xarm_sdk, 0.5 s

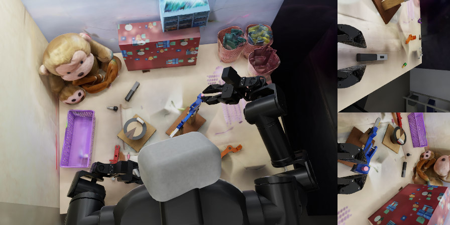R 471 -162 196, 29 66 -69, 91 -41 -1, 23. L 195 77 38, -9 -87 -49, -99 12 -2, 38. Camera 6 15 1266, 35 -2 -93, -10 -99 -2
right.set_servo_cartesian([470.6, -161.9, 195.7, -179.5, -46.3, 65.6])
right.set_gripper_position(208)
left.set_servo_cartesian([194.6, 76.8, 37.6, -177.2, -60.7, -99.3])
left.set_gripper_position(354)

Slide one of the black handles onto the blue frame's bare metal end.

right.set_servo_cartesian([470.6, -161.8, 195.7, -179.6, -46.3, 65.7])
right.set_gripper_position(219)
left.set_servo_cartesian([190.7, 71.5, 31.0, -177.8, -59.9, -98.2])
left.set_gripper_position(352)
